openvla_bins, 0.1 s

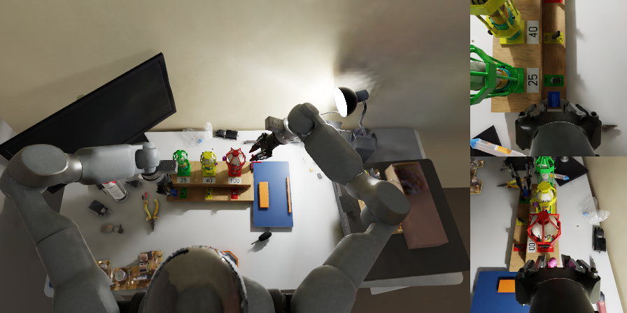R 59 -3 1293, -52 38 76, 1 -90 45, 33. L -246 135 1336, 14 43 89, -1 90 -44, 27. Camera 1305, 2 -44 -90

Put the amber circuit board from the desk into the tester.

129 127 127 128 128 128 87 128 127 127 128 128 128 68
